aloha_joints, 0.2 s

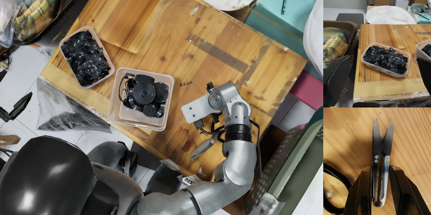R joints -59 -50 56 32 -13 -32 72, 260 -171 13, -16 20 -97, 75 66 1, 18. L joints 11 18 79 -40 -24 49 -83, 154 284 196, 90 -35 -25, -36 -93 4, 82. Camera 186 -147 905, 4 11 -99, 31 -95 -9
[0.200, 0.317, 1.373, -0.698, -0.415, 0.853, -1.450, 1.00, -1.037, -0.872, 0.970, 0.562, -0.232, -0.559, 1.259, 0.22]

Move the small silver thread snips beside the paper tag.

[0.200, 0.317, 1.373, -0.698, -0.415, 0.853, -1.450, 1.00, -1.033, -0.892, 0.967, 0.523, -0.223, -0.540, 1.272, 0.00]
